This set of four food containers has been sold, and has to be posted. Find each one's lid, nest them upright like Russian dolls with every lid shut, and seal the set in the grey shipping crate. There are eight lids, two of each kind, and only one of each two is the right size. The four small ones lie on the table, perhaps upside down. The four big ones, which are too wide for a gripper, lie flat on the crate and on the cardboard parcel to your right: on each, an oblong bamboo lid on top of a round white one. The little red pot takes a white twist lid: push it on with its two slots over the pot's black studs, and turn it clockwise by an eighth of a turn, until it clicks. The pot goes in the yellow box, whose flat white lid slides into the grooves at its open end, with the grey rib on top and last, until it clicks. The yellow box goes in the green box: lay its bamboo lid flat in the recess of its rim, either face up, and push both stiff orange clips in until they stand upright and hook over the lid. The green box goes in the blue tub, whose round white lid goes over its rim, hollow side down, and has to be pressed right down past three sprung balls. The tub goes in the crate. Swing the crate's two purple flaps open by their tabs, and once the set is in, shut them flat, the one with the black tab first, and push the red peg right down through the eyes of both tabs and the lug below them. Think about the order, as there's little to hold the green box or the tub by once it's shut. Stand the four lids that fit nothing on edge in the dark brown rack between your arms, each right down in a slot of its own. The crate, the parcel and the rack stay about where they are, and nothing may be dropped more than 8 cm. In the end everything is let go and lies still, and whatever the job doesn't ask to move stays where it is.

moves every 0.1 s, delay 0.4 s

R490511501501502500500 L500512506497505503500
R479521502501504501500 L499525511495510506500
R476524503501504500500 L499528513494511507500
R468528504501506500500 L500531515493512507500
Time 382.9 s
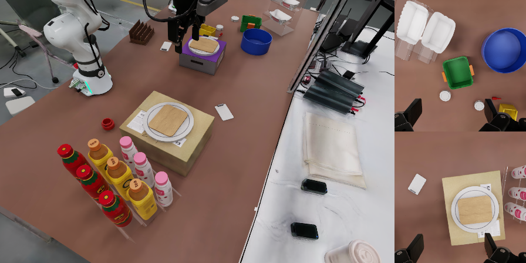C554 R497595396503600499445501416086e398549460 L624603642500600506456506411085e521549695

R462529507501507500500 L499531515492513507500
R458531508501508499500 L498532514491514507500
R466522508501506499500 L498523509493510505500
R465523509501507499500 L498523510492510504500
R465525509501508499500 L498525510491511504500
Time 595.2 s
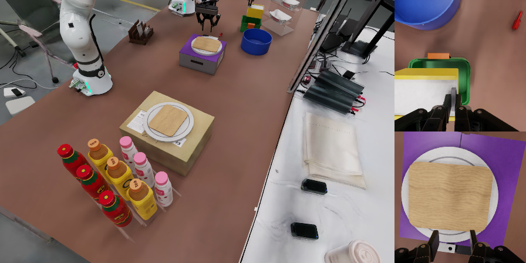C554 R524668562501600501402500520048e424565499 L603666654500600501402500520007e509544702

R505503507499507501500 L492498495497500501493
R505502507499507501500 L492498495497500501493
R505502506499506501500 L493498496
R504502504499504501500 L493498496
R503501501499503501500 L494497497
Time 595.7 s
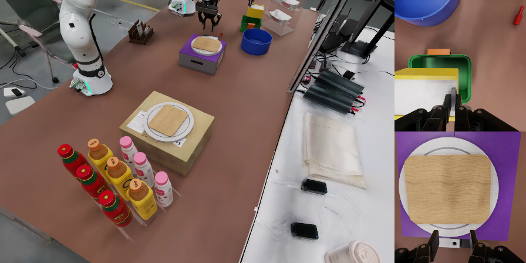C554 R526669566501600501405500530048e427568501 L604667656500600501402500520007e509544702

R502501499 L494497497
R501500497 L495497498
R501500497 L497497499
R500500497 L499498500
hold
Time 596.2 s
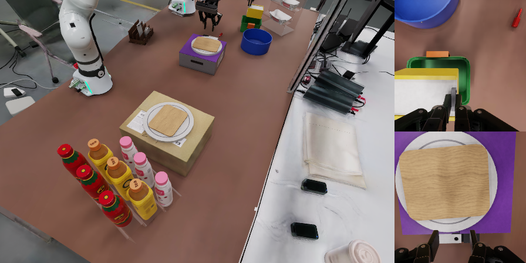C554 R527670568501600501406500535048e428570503 L603667655499600500402499520007e509544703

hold
L501501502
L501501502
L502501502
L502501501
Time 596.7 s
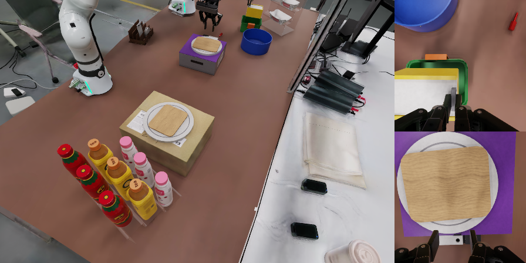C554 R527670567500600500407500536048e428570503 L602666654499600498402500520007e508543704

L502501501
L502501501
L502501501
R503510504501498501500 L502507503
R506521507501496501500 L502514504501499499493
R510530510501495501500 L502521505
R512535513501493500500 L502526505502498499493
R512531512501493500500 L503529504
R511526509501494499500 L504530502
R510518505501495498500 L504531502
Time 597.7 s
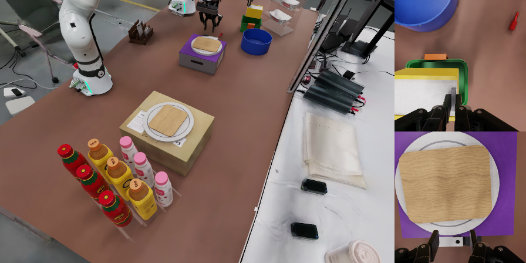C554 R527673568499600499406499535048e430573505 L602668655500600498402500520007e509543703

R508513502501496498500 L504531501
R506507501501496498500 L504531501
R505505500501496498500 L504531500
R504505498501496498500 L504530500
R504505495501497498500 L505530500
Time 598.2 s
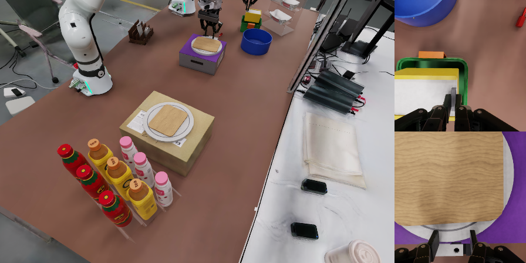C554 R529683570497600499405498533048e434579507 L601676656500600499402501518007e510544699

R502505493501497498500 L507528501
R501505491501497498500 L508526501
R499505489501497498500 L509525501
R497505488501496499500 L510523501
R494505483501496499500 L510521501
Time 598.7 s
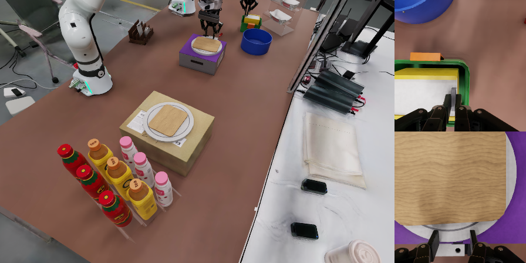C554 R530683570498600499405498532048e434579507 L602685655501600499402501518007e513547691

R491505477501497499500 L509520500
R489505473501497499500 L508515500
R486505469501497500500 L507511500
R484505468501497501500 L507508500
R483505468501497501500 L506506500
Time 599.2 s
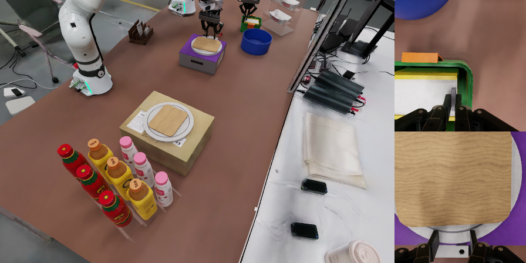C554 R531683569499600499405499532048e434578507 L602692655501600499402501518007e516550685

R483505470501497501500 L504506501
R482505471502497501500 L502505501
R482505471502497501500 L500504501
R481505471502498501500 L499504501
R483505476 L498504502
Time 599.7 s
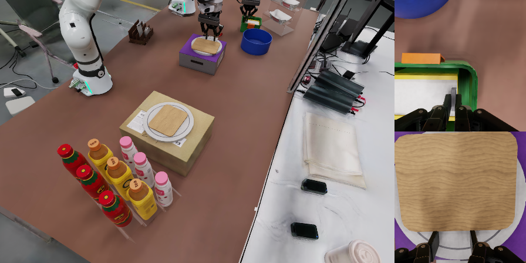C554 R530683561500600499405500532048e432574504 L604695655501600499402501518007e518551683

R483505478 L498504502
R484505480501497500500 L498504502
R484505481502497500500 L498504502
R485505483502497500500 L498504502
R485504482502497501500 L498504502
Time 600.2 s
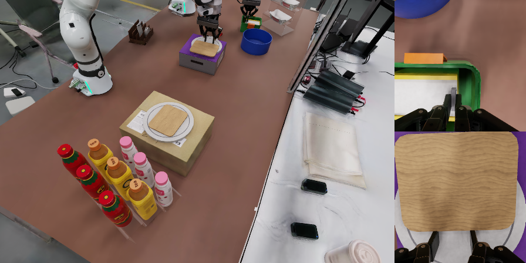C554 R528683554499600499405500532048e429570501 L605695655501600499402501519007e518552682

R485504482501497501500 L498504502
R485504482501497501500 L498504502
R486504483501497501500 L498504502
R486505486502497501500 L498504502
R487504488502497500500 L498504502
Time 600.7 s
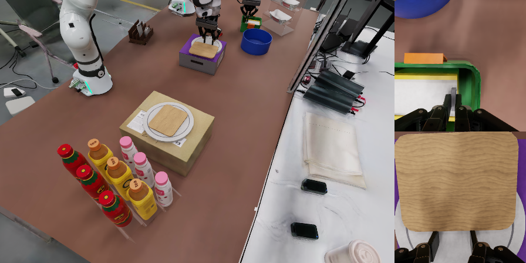C554 R527683551500600499405500532048e428569499 L605695655501600499402501519007e518552682

R488504490502497500500 L498504502
R488505491502497500500 L498504502
R488504491502497501500 L498504502
R489504491501497501500 L498504502
R489505492 L498504502
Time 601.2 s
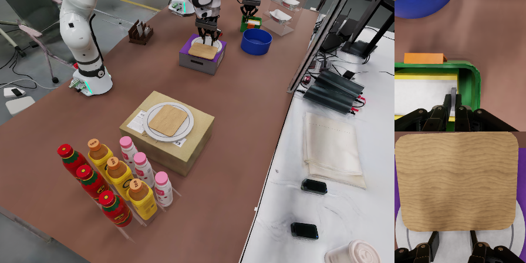C554 R526683549500600499405500532048e427567498 L605695655501600499402501519007e518552682

R490505495 L498504502
R491504498 L498504502
R493504500 L498504502
R495504501 L498504502
R497504502 L498504502
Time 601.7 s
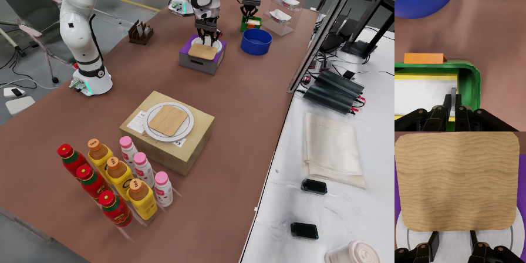C554 R525683547500600500405500530048e426566497 L605695655501600499402501519007e518552682

R498504503 L498504502
R498504503 L498504502
R498504502 L498504502
R498504502 L498504502
R498504502 L498504502
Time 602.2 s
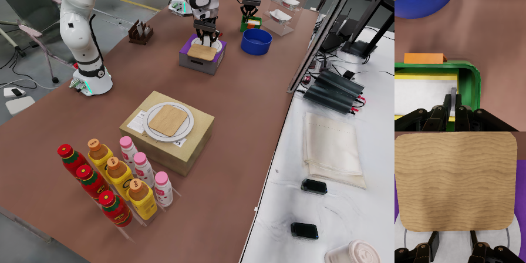C554 R524683546500600500404500529048e425565497 L605695655501600499402501519007e518552682

R498504502 L498504502
R498504502 L498504502
R498504502 L498504502
R498504502 L498504502
R498491503 L498504502501500501514
R498478503501500500500 L498504502501500501513
R496467493503495496500 L498504502501500501513
R495457482505491490500 L499502501
R497460480505493490500
R494461471506491487500
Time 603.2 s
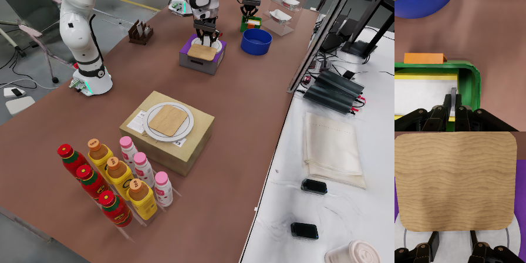C554 R523683546500600500404500529048e425564496 L605695655501600499402501519011e518552682

R491463467507488484500 L498499500
R491467465509485481500 L498499500
R489469463509484480500 L498499500
R490472466509484480500 L498499500
R491475470508484479500 L498499500
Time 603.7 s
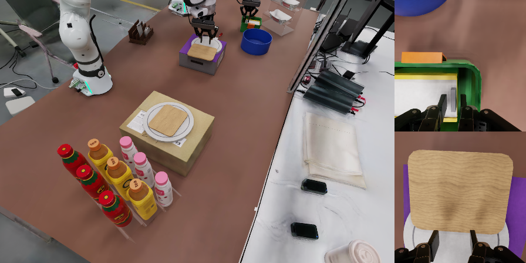C554 R521675541507600506402506520048e417558491 L605696655501600500402501519020e519552681

R494478475508484479500 L498499500
R496480478508484479500
R499481483507485481500
R503481488505488484500
R505481489506488483500
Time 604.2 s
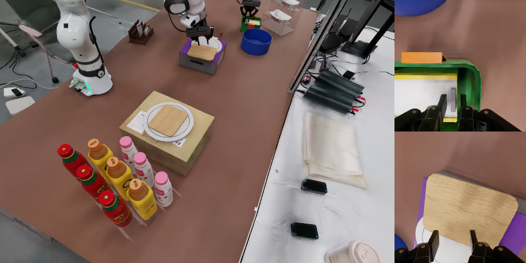C554 R517670529526594524403526502048e404550484 L605696655500600500402500519020e519552681

R505482490507487482500
R505482489508484480500
R505483489509483479500
R505482489511482478500
R507482489511482478500
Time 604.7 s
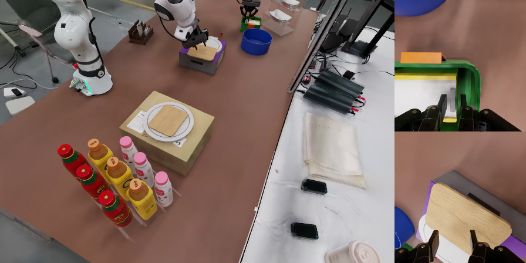C554 R514670521537585538411544489048e399548482 L605696655500600500402500519020e519552681

R507482489511482478500
R508483490511483479500
R508486490511483479500
R509489490511483479500
R510493490511483479500
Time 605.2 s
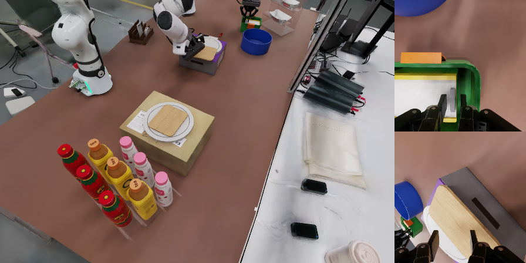C554 R511672515546568558429567477048e400548478 L605696655500600500402500519020e519552681

R511496489511483480500
R511498488511483480500
R512500487510482480500
R512503487509481480500
R512508487509480481500
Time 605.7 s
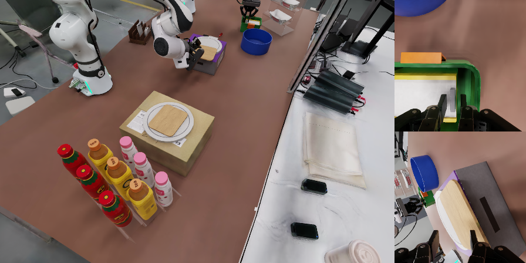C554 R509671512545549574451583474048e404549473 L605696655500600500402500519020e519552681

R512512488509480481500
R512510491506485487500
R512512495503489491500
R511511499501491494500
R508507502500491495500
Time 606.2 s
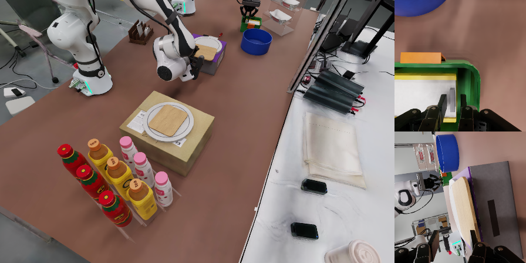C554 R508672508539527588478595480048e415555465 L604696655500600500402500519020e519552681

R507505502500492496500
R507505501500492496500
R507506502500492496500
R507507502500492496500
R506506501499493497500
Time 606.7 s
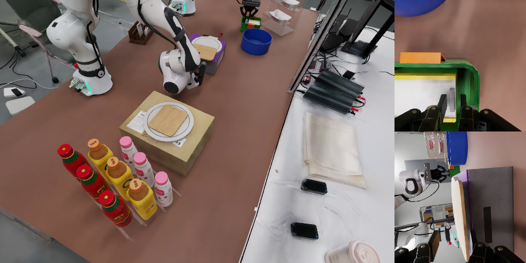C554 R509678508534518592489598484048e426564460 L604696655500600500402500519020e519552681

R506504501499494498500
R505501500499494498500
R505499500499494498500
R505498500499494498500
R505498500499494499500
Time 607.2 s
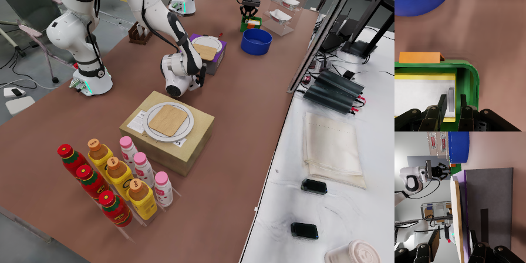C554 R510680508533517593492599485048e428566459 L604696656500600500402500519020e519552681

R505499499499496499500
R504501499
R502502499
R500502500
hold
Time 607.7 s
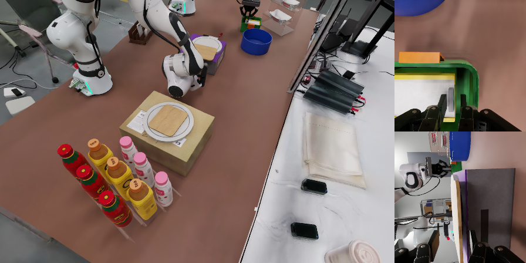C554 R510680509530517594495599484048e429567459 L604696656500600500402500519020e519552681

hold
R499498499
R500498499
R500497499
R499497500
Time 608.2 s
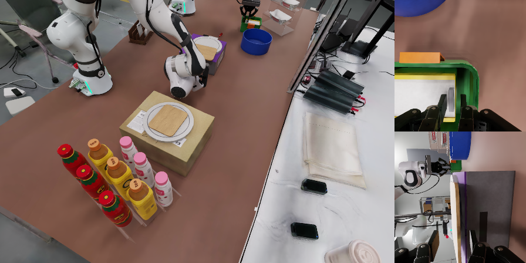C554 R511681509529517594495599484048e430568459 L604696656500600500402500519020e519552681

R499498500
R499498500
R501497506
R503497513
R505497518
R506497520
R508497517
R510498514
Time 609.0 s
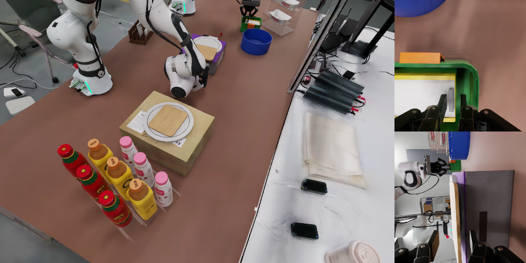C554 R511681509528517594494599484048e430568459 L604696655500600500402500519020e519552681

R511499511499504500500
R511499510499504500500
R511499509499504500500
R511499509500505500500
R512499510500505500500
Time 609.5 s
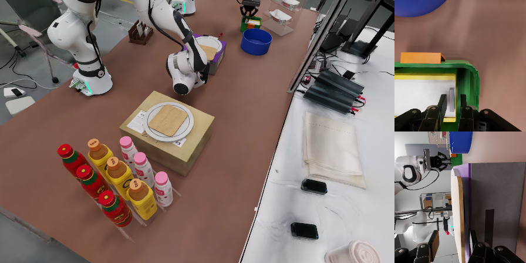C554 R511680515525517595495599484048e431568462 L604696655500600499402500519020e519552681

R511500508499505500500
R510500506499504500500
R509500503499504499500
R509500502500505499500
R508500501500505499500
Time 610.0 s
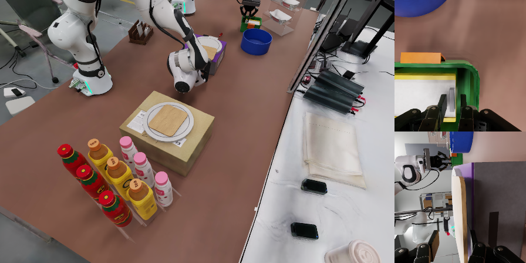C554 R512679518525517595495599484048e431568463 L604696655500600500402500519020e519552681

R508500501500505500500
R505501502499503500500
R502500501500502500460
R500500500500501499460
R499499499500501499460
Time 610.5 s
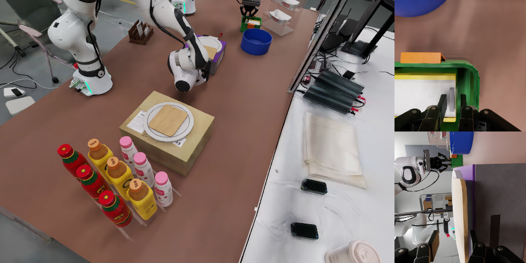C554 R513679518526517595494599484048e431568463 L604696655500600500402500519020e519552681

R498499498500501499469
R498499499500501499484
R498499499500500499492
R498501498500500499493
R498501499500500499493
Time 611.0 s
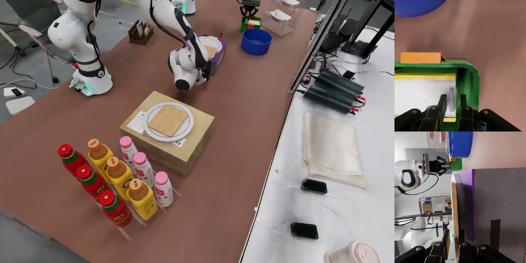C554 R515680519528518594494598483012e431568463 L604696655500600500402500519020e519552681

R498501499
hold
hold
hold
hold
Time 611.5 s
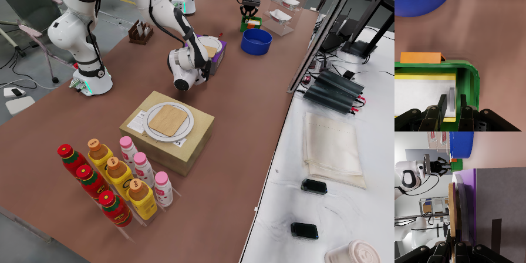C554 R514679519529517594494598484007e431568463 L604696655500600500402500519020e519552681

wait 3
R499492500
R500483500
R499472497
R498461493
R498451492499498501493
R496445492498497502493
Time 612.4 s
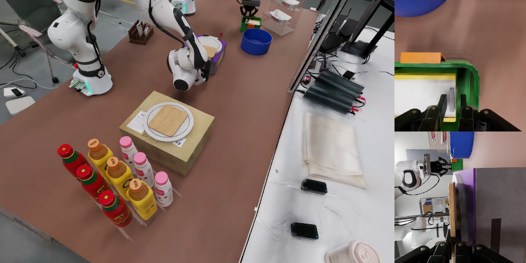C554 R514679519529517594495599484007e430567463 L604696655500600500402500519020e519552681

R495448494498496502493
R498458511496494501493
R502469526495492500493
R507478540493490500493
R508488537494492501493
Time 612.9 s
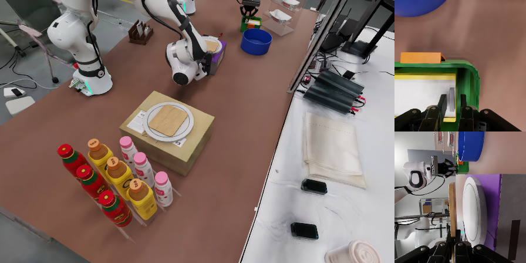C554 R515667516530518594498598482007e424561464 L604696655500600500402500519020e519552681

R512489540493491501493 L500493500
R516488540492491501493 L500485500
R519485543491491500493 L500478500
R518486534493493500493 L499478498
R513486537492492500493 L497472497497500502500
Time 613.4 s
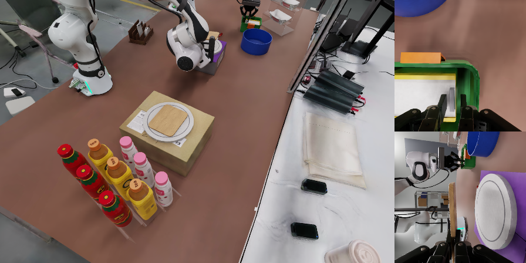C554 R515657524525522594504597476007e417556469 L604696656500600500402500519020e518552682

R509486540490491499493 L494468497497500503500
R507485545489490498493 L494464498498500503500
R507486537491492499493 L494469497498500503500
R502486538490491498493 L489468489497497503500
R496487539489490498493 L483466482498493503500
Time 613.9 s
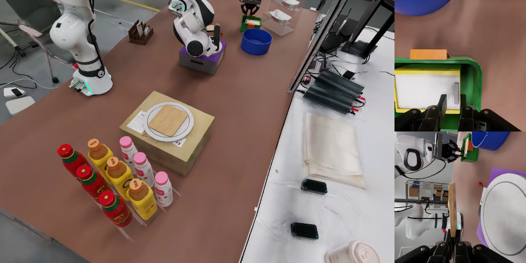C554 R519654539517530594511594468007e417556474 L606691656502600501402502519020e516550685

R493487542487489497493 L480464476498491503500
R488486545487489496493 L475469468497488503506
R485485546486489496493 L472477464497486503506
R483486544486489496493 L469484462498484504506
R489488532490493497493 L475490472498489503500
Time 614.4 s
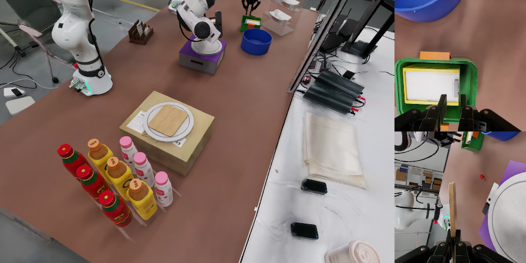C554 R517651551509539592520589460007e416555478 L604682654502600501401501515020e513547690

R488488530490493497493 L475492471499489503500
R484490529489492497493 L474492469498487503500
R479490533488491496493 L471491464498485504500
R485490528490494497493 L476491471498489504500
R482489530490493497493 L475490469498488504508
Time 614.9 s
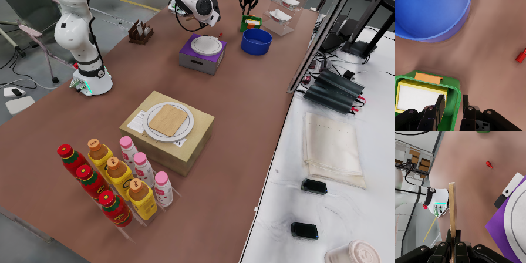C554 R509649566500552586533581451007e411553483 L596677641501600499400501497026e510545693

R479490529489493496493 L474489466497486504508
R474490532487492496493 L471489460497483505507
R481490526490494497493 L476490467497488505500
R478490528490494496493 L475490466497488505500
R476490527489493496493 L474491464498486505500
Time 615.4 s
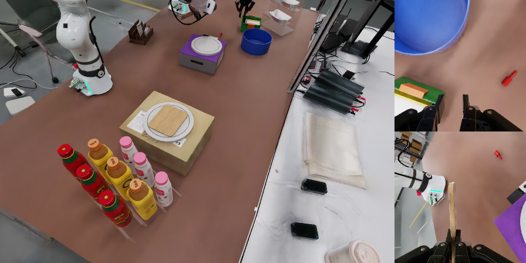C554 R501647575494561579544573447007e407551486 L588677630500600499402500480030e508545691

R472491529488492495493 L471492459498484505500
R478491525490495496493 L477493466498488505500
R477490526490495496493 L477495465498489504506
R474491526489494495493 L477497464499488504506
R470492528488493494493 L474497459499486504506
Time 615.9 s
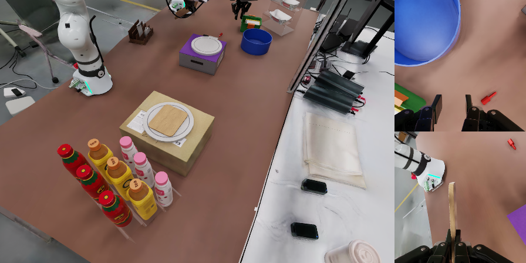C554 R491646585489571569555563444007e403550489 L580675618500600497407498463034e506546690

R478491524491495495493 L479498465499489504500
R476490525491495495493 L479499463500490504500
R474491524490494494493 L478499461500489504500
R471491526488493494493 L475499457500488505500
R478490524491495495493 L480499464500491504500
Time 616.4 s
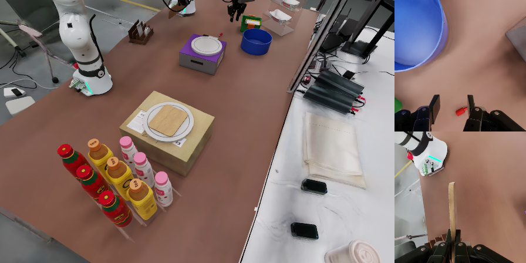C554 R479646594487580559565552444007e399549491 L571674606499600494414496449040e504546687

R476489525491495495493 L479499463500491504500
R475489525490494494493 L478499461500490504500
R470489526489493493493 L474498457500489505500e500509479
R476488523492495495493 L478499465500492505500e501508483
R473489522491495495493 L478499464500492505505
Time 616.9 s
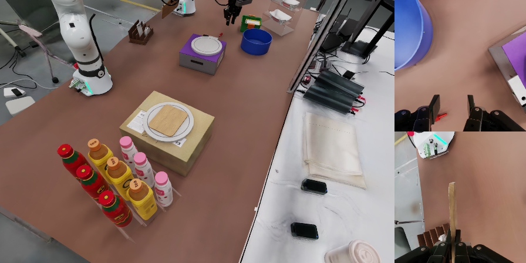C554 R467646601486587547574541447007e395548493 L563673594499600493422495438040e502547682

R471490518490494495493 L479499463500491504505
R466490518489493494493 L477498459500490505505
R473489517491496496493 L480499466500492505500
R470490514491496495493 L478500463500493505500
R469491511490495495493 L476500461500492504500
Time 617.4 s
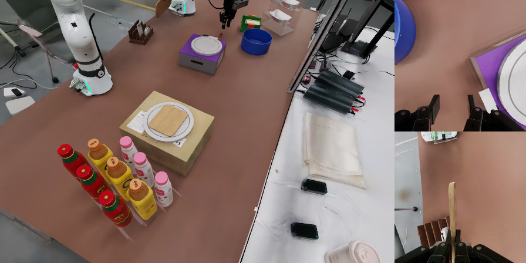C554 R455646607488593535583529452007e392548495 L555673582499600492429494430042e501550677

R463493509489494494493 L472500456500492504500
R472491509492496495493 L476500464500494504500
R470492505493496494493 L475500463500494505500
R470494499493496494493 L475500461500493505500
R465497493491496493493 L473499457500492505500
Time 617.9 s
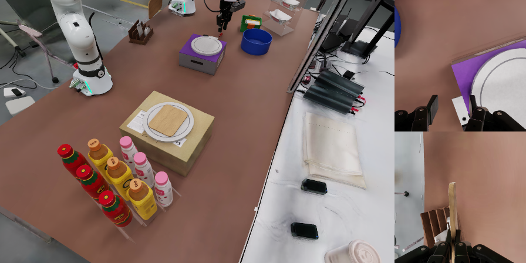C554 R441647610491597523589518459007e390548497 L548672570499600491437492423045e500552671

R472496493493498494493 L477500464501494505500
R470497491493498494493 L476501463501494505500
R468497488493498494493 L475501461501494505500
R464499486493497493493 L472500457500493505500
R473497489494499493493 L476500464500495504500
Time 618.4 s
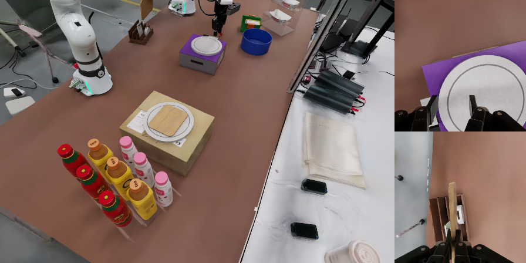C554 R427649610493599513594511467007e386547498 L540672557499599490444491417045e497556664

R473496490495499493493 L475501463500495504500
R474496490495499493493 L474501461501495505500
R471497490494498493493 L471500457501494505500
R478496493496499494493 L476500464501496505500
R486498503497500494493 L475501462501496504500e503526476
